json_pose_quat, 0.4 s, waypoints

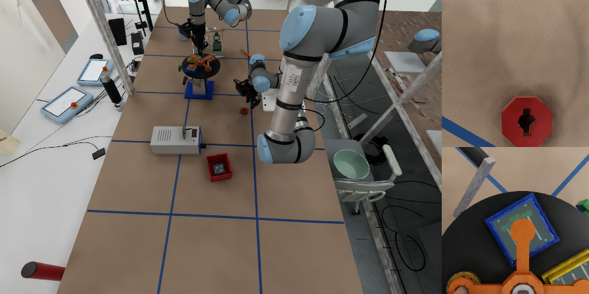R 518 -40 281, 0 1 -100, 68 -73 -1, 0. L 213 126 52, 0 0 -100, 48 -88 0, 55. Camera 377 1107 1048, 1 -55 -83, -100 -3 1
{"right": {"position": [0.518, -0.040, 0.281], "rotation": [0.003, -0.931, -0.365, 0.001], "gripper": 0.000}, "left": {"position": [0.213, 0.126, 0.052], "rotation": [0.001, 0.968, 0.249, 0.000], "gripper": 0.055}}

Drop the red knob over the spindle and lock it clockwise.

{"left": {"position": [0.246, 0.143, 0.034], "rotation": [0.001, 0.966, 0.257, 0.000], "gripper": 0.065}}
